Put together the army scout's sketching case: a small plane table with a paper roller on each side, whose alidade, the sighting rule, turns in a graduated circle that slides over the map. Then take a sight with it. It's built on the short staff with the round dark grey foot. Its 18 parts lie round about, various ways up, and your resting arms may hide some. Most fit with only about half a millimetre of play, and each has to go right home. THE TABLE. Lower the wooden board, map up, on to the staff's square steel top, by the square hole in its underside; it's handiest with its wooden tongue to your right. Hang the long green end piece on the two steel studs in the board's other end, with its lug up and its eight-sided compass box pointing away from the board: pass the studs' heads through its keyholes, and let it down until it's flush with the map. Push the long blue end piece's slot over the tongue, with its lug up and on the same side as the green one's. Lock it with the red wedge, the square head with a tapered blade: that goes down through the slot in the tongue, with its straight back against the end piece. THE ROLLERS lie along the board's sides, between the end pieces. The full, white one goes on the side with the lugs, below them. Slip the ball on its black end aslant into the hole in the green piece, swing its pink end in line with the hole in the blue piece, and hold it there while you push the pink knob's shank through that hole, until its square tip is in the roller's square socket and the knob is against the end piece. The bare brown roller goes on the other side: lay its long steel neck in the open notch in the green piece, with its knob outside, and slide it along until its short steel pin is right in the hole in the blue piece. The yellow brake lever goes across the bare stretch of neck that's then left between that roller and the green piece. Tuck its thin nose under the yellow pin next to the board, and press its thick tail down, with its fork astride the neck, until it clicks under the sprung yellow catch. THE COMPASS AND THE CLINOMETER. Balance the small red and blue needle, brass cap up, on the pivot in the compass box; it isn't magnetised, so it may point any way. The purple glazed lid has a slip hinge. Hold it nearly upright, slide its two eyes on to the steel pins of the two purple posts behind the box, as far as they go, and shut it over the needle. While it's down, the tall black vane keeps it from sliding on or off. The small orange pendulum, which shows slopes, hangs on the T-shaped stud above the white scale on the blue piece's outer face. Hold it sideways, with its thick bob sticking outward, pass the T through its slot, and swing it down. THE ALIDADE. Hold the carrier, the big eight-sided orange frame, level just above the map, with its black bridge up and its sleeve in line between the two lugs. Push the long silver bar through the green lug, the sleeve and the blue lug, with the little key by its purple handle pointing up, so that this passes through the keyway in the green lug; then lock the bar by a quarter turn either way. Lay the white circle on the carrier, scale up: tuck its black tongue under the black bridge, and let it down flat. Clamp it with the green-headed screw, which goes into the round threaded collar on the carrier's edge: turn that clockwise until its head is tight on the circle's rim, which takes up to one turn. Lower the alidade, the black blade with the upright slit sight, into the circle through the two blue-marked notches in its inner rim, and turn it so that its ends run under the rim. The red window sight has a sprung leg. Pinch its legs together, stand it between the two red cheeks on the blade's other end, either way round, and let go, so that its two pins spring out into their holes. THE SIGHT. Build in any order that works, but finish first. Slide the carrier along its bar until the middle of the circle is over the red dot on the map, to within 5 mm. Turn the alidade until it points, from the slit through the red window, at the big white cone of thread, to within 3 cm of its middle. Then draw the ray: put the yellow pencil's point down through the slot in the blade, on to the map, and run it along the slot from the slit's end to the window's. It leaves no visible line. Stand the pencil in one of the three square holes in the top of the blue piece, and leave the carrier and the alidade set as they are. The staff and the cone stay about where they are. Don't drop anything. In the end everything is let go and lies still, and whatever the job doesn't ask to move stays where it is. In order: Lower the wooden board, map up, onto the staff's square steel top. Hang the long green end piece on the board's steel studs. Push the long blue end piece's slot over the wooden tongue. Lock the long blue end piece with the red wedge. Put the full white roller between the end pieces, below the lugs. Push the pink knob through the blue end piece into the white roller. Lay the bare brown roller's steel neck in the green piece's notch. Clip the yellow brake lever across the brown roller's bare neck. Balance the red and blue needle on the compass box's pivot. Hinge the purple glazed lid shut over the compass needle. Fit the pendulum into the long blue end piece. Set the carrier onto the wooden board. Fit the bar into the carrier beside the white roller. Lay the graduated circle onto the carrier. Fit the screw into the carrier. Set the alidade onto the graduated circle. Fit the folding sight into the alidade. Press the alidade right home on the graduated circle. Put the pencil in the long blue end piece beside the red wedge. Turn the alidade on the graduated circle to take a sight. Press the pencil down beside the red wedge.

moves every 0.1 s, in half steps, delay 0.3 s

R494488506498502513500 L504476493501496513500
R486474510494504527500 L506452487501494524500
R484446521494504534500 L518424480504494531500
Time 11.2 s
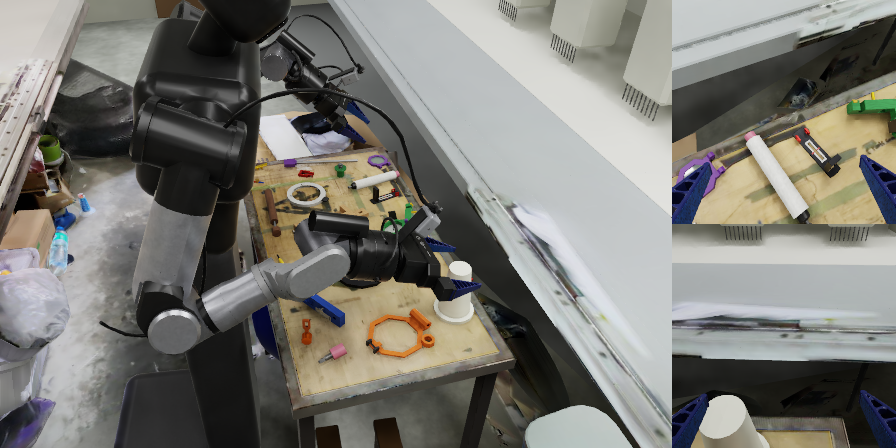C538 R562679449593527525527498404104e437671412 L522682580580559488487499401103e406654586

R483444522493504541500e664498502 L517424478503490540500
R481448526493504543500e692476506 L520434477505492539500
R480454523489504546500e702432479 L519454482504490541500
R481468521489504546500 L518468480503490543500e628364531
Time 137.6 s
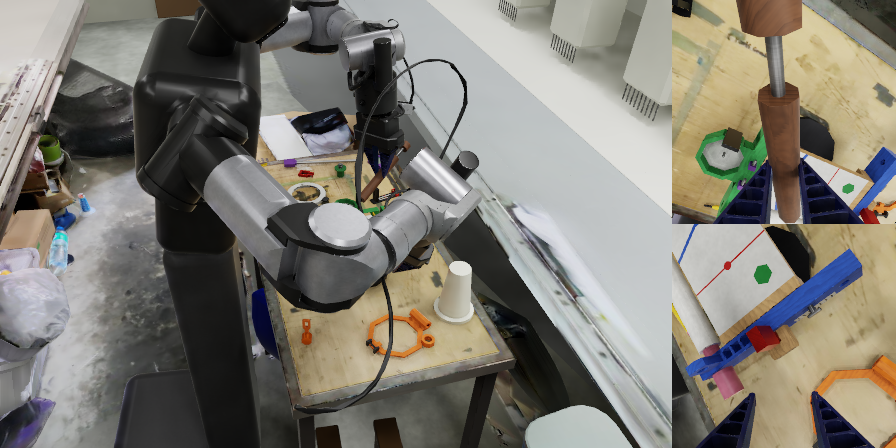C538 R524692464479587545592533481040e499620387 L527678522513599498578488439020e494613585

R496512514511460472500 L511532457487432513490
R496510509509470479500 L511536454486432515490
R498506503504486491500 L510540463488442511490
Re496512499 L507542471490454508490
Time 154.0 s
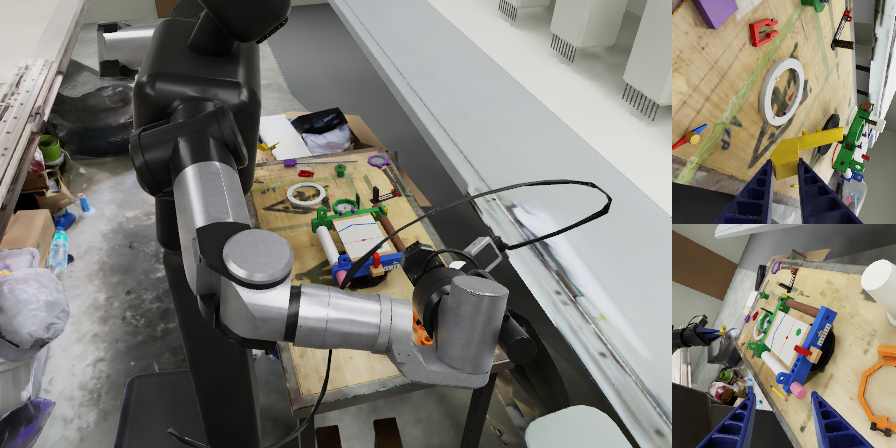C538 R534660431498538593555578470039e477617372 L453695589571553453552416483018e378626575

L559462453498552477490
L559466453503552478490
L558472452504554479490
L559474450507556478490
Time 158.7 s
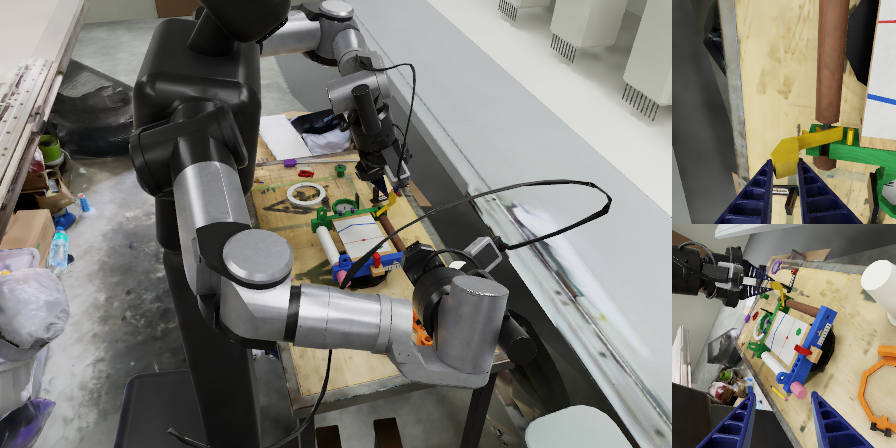C538 R534660431498538593555578470039e477617372 L533690520529596506409529470018e500615575

L491506499
L492506497
L497504498
hold
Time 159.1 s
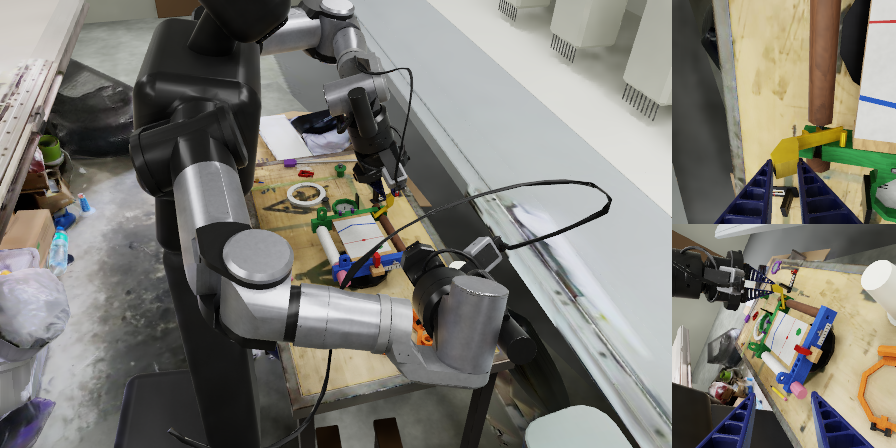C538 R534660431498538593555578470039e477617372 L531691520529596506409529470018e500614575

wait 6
L499500502
L496498502503498499490
L501502503500498507490
L506504502496500517490
L512504503492498519490
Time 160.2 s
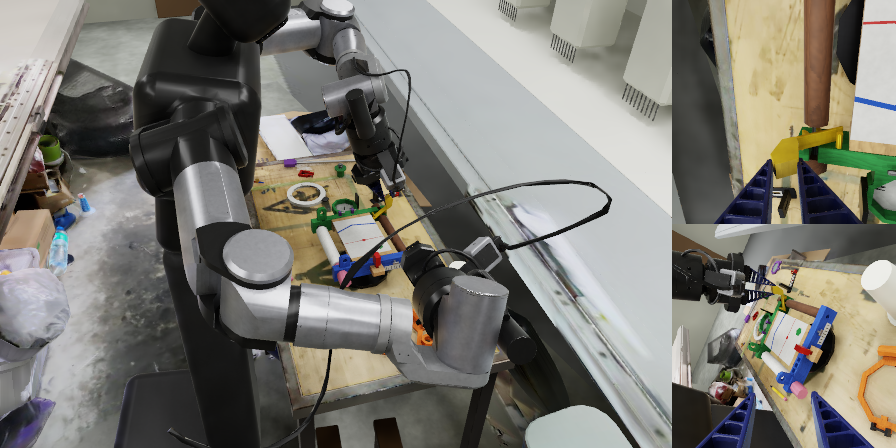C538 R534660431498538593555578470039e477617372 L530691520529596507409529470018e500614575

L509502504495496511490
L508502505495496511490
L508504503494500517490
L509504504494498520490
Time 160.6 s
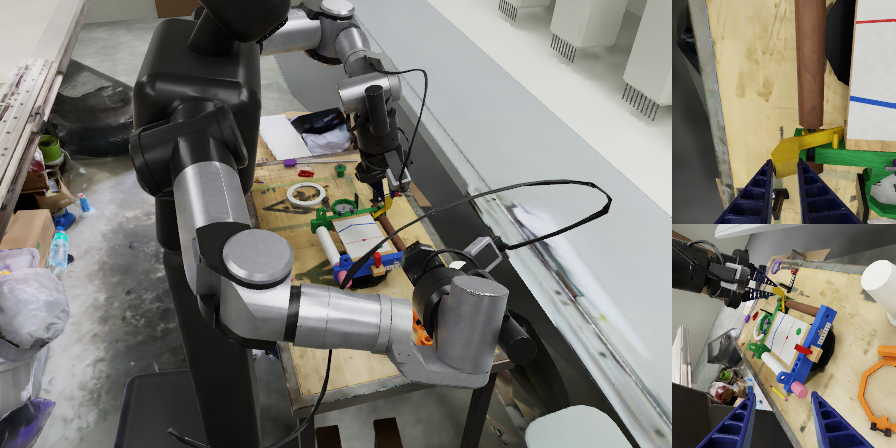C538 R534660431498538593555578470039e477617372 L531692520518598504406519470018e500614574

L508502503497496512490
L508502503496498509490
L505506503495500516490
L507506504495498516490
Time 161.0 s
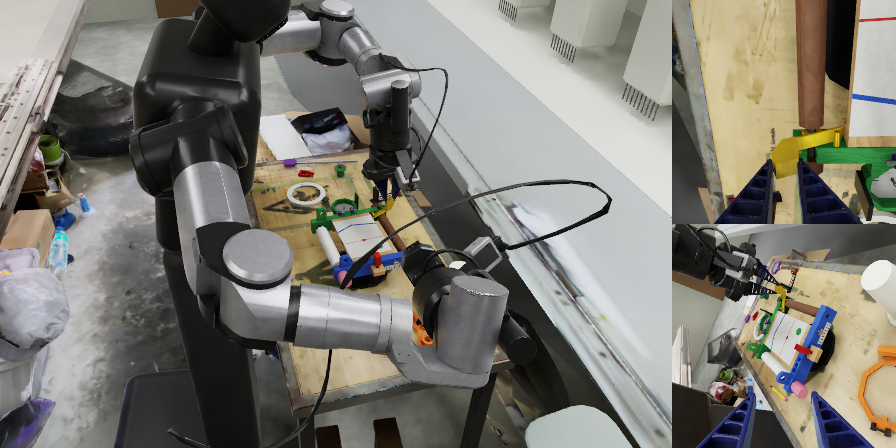C538 R534660431498538593555578470039e477617372 L532693520506600500405506469018e500615574

L507506504496498517490
L507506504495498518490
L507504504496496514490
L506506506497496515490
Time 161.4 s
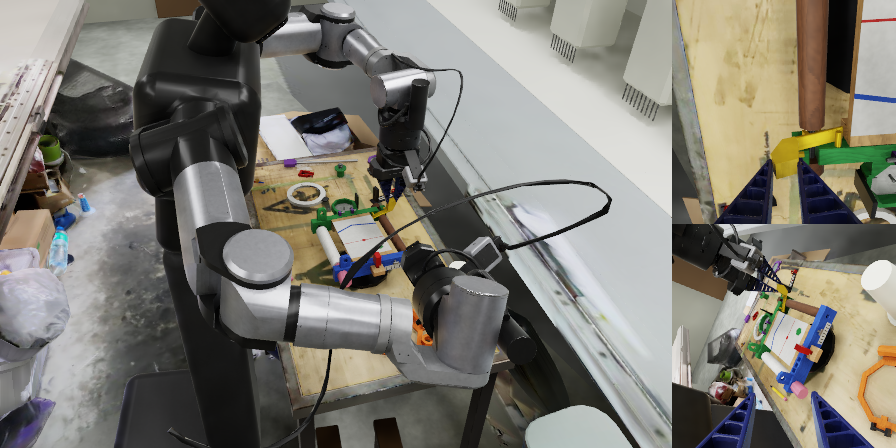C538 R534660431498538593555578470039e477617372 L533695520494600496405494470018e501616572

L505508503495500518490
L505504503497498512490
L504504505497496512490
L503506502496500517490
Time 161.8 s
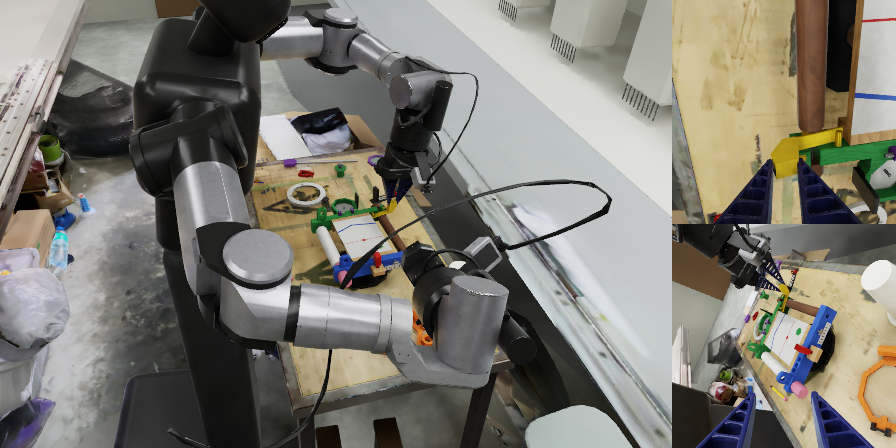C538 R534660431498538593555578470039e477617372 L533696520484598494406483470018e502618569

L505504503498498511490
L505504503498498511490e507492478
L503506502495498516490e510496463
L505504503498498511490
